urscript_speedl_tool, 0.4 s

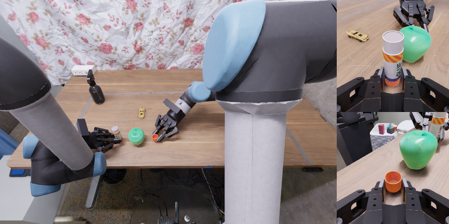R -56 598 418, -65 51 -56, -65 1 76, 25. L -239 583 398, 75 50 44, 51 0 -86, 25. Camera 620, -1 72 69, 100 1 0

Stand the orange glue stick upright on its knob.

speedl(in_tool([0.007, 0.001, -0.033, 0.00, 0.00, 0.01]), a=5) # right
rq_move(100) # right
speedl(in_tool([0.008, 0.000, -0.031, 0.00, 0.00, 0.00]), a=5) # left
rq_move(99) # left
